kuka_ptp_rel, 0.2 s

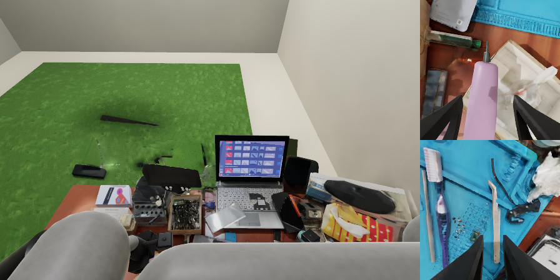R joints 35 50 -5 -112 5 51 -20, 234 -302 63, 7 6 -100, 46 -89 -2, 19. L joints 34 65 -8 -117 -17 9 -49, 258 228 119, -1 -42 -91, -99 -13 7, 52. Torso joints 433. Base. Camera 64 60 864, 70 0 -72, 0 -100 0

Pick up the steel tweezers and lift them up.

R: PTP_REL {A1 -0.26, A2 0.25, A3 -0.82, A4 1.57, A5 -1.34, A6 -1.55, A7 0.00}
R: GRIP(22.5)
L: GRIP(51.0)
